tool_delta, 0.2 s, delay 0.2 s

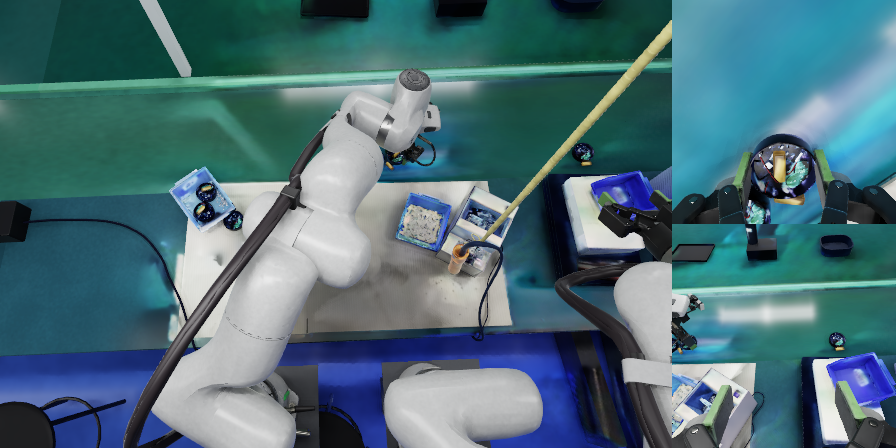R 527 734 306, -4 56 83, 100 1 4, 91. L 159 1108 594, 0 100 0, 77 0 -64, 57. Camera 1114, -2 95 33, 100 2 0

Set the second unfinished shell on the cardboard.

R500500500500500500501 L499501497500499501460
